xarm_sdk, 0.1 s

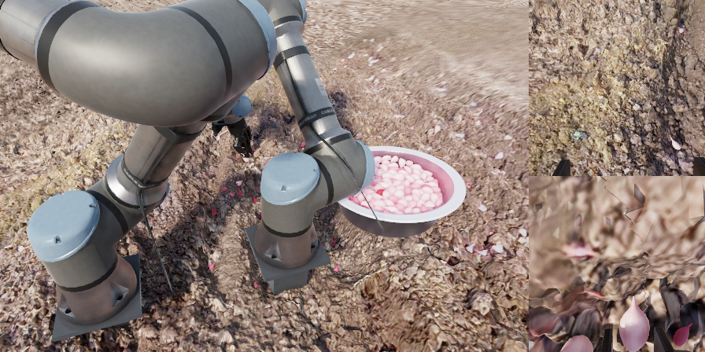R 627 -290 -26, -5 -28 -96, 82 -56 13, 33. L 372 265 532, 47 -1 -88, 0 -100 1, 88. Camera -505 9 753, 75 -25 -61, -31 -95 0
right.set_servo_cartesian([626.7, -290.2, -25.8, 172.4, 14.9, 53.4])
right.set_gripper_position(321)
left.set_servo_cartesian([371.9, 264.6, 532.1, 179.4, -28.3, 0.2])
left.set_gripper_position(850)

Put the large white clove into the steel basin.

right.set_servo_cartesian([627.6, -290.5, -28.6, 172.4, 15.0, 53.3])
right.set_gripper_position(319)
